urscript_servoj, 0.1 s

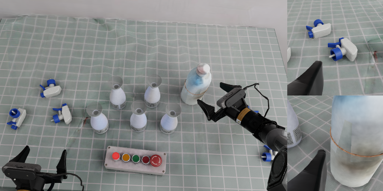R joints -21 97 -39 -75 -56 35, 381 -239 113, 72 59 -35, 63 -77 -1, 99. L joints -3 0 -1 -7 23 8, 165 265 136, 94 -6 -33, -7 -100 -2, 100. Camera -2 3 861, 44 -2 -90, 2 -100 3
servoj([-0.3592, 1.6976, -0.6744, -1.3148, -0.9803, 0.6164]) # right
rq_move(2) # right
servoj([-0.0569, 0.0042, -0.0213, -0.1237, 0.4004, 0.1357]) # left
rq_move(0) # left

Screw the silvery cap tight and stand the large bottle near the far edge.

servoj([-0.3843, 1.7460, -0.6876, -1.3497, -1.0376, 0.5795]) # right
rq_move(1) # right
